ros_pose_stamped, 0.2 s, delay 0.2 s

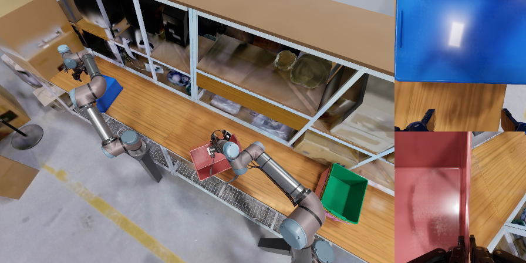R 229 138 322, 34 49 -80, 46 66 59, 8. L 260 1463 193, 0 0 -100, -98 -19 0, 88. Camera -303 -58 1479, 41 25 -88, 51 -86 0
right_pose: {position: {x: 0.2286, y: 0.1376, z: 0.3224}, orientation: {x: 0.284, y: 0.906, z: 0.298, w: 0.094}}
right_gripper: {position: 0.0084}
left_pose: {position: {x: 0.2598, y: 1.4633, z: 0.1927}, orientation: {x: 0.770, y: -0.638, z: 0.000, w: 0.000}}
left_gripper: {position: 0.0876}

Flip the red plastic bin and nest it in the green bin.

right_pose: {position: {x: 0.2312, y: 0.1338, z: 0.3367}, orientation: {x: 0.295, y: 0.931, z: 0.204, w: 0.063}}
right_gripper: {position: 0.0000}
left_pose: {position: {x: 0.2599, y: 1.4634, z: 0.1927}, orientation: {x: 0.770, y: -0.638, z: 0.000, w: 0.000}}
